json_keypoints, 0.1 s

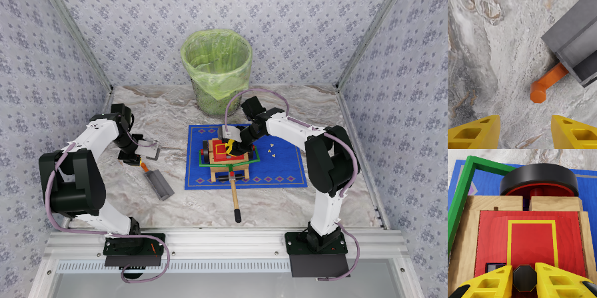R 330 -18 95, -4 65 -76, 100 9 3, 17. L 306 323 80, 9 -6 -99, -99 12 -9, 37. Camera -112 -2 853, 50 0 -87, 0 -100 -1
{"right": {"points": [334.6, -95.3, 186.5, 311.7, -19.3, 94.7, 348.1, -16.0, 95.6]}, "left": {"points": [295.5, 329.8, 199.5, 277.4, 326.3, 77.5, 334.1, 319.3, 82.8]}}

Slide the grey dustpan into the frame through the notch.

{"right": {"points": [335.6, -98.7, 187.1, 321.8, -22.4, 95.0, 341.8, -20.9, 95.4]}, "left": {"points": [295.4, 331.6, 182.4, 268.7, 333.7, 61.9, 325.8, 326.6, 62.9]}}
